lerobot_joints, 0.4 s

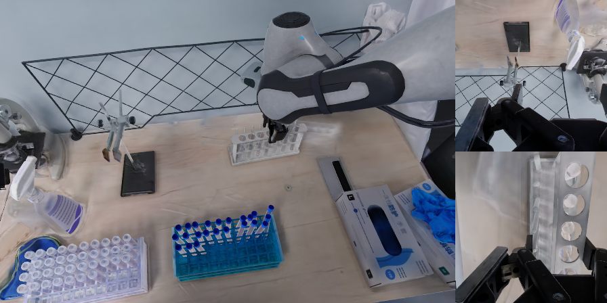R joints -14 31 33 -108 -22 132 -64, 606 -137 87, 0 -1 -100, -100 -7 1, 55. L joints 4 -63 6 -158 2 126 7, 351 357 402, 50 0 -86, 0 100 0, 88. Camera 135 48 735, 54 -7 -84, -13 -99 0
{"right_j1.pos": -14.4, "right_j2.pos": 31.2, "right_j3.pos": 32.5, "right_j4.pos": -108.0, "right_j5.pos": -22.3, "right_j6.pos": 132.4, "right_j7.pos": -64.2, "right_grip.pos": 62, "left_j1.pos": 3.7, "left_j2.pos": -63.4, "left_j3.pos": 5.9, "left_j4.pos": -158.4, "left_j5.pos": 1.5, "left_j6.pos": 125.8, "left_j7.pos": 7.0, "left_grip.pos": 100}

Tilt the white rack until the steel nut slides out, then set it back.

{"right_j1.pos": -14.7, "right_j2.pos": 31.0, "right_j3.pos": 32.8, "right_j4.pos": -108.2, "right_j5.pos": -21.7, "right_j6.pos": 131.7, "right_j7.pos": -64.6, "right_grip.pos": 89, "left_j1.pos": 3.7, "left_j2.pos": -63.4, "left_j3.pos": 5.9, "left_j4.pos": -158.4, "left_j5.pos": 1.5, "left_j6.pos": 125.8, "left_j7.pos": 7.0, "left_grip.pos": 100}
